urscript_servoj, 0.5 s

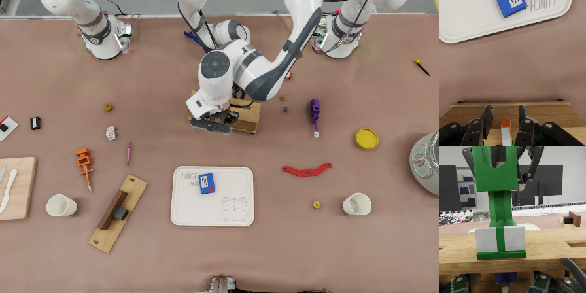R joints 74 51 8 -98 -89 88 152, 352 16 80, 97 -21 -11, -21 -98 -1, 60. L joints -53 33 3 -88 -4 120 -35, 447 -6 159, -2 0 -100, -22 -98 0, 32. Camera 852 20 1050, -33 -2 -94, -1 100 -2
servoj([1.2981, 0.8849, 0.1323, -1.7151, -1.5487, 1.5412, 2.6512]) # right
rq_move(75) # right
servoj([-0.9255, 0.5752, 0.0564, -1.5307, -0.0634, 2.0979, -0.6088]) # left
rq_move(158) # left

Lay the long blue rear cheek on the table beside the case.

servoj([1.3335, 0.8397, 0.2092, -1.7657, -1.4864, 1.5078, 2.6280]) # right
rq_move(73) # right
servoj([-0.9217, 0.5596, 0.0560, -1.5205, -0.0646, 2.0783, -0.5967]) # left
